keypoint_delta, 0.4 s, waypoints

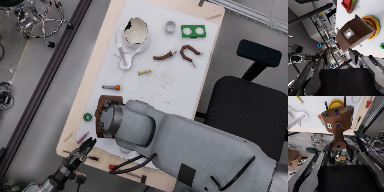R -137 706 35, -44 89 10, -23 0 -97, 44. L -187 803 -56, 59 26 76, -45 89 5, 56. Camera 1037, 1 99 13, 100 -1 0

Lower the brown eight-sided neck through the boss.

R500507499491501457511501542 L500500500498504501502496500
